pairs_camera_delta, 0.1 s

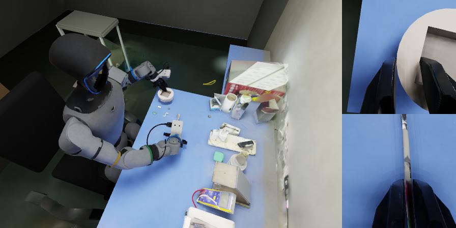R 29 98 863, 12 -22 97, 99 14 -9, 8. L -29 -146 969, 57 54 61, -16 81 -57, 20. Camera 782, 1 -57 -82

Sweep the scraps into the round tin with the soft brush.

R: position x=+0 y=-12 z=-13 rotation rx=+0.4 ry=+0.3 rz=+0.1 grip=-8 | L: position x=+0 y=+0 z=+0 grip=-20
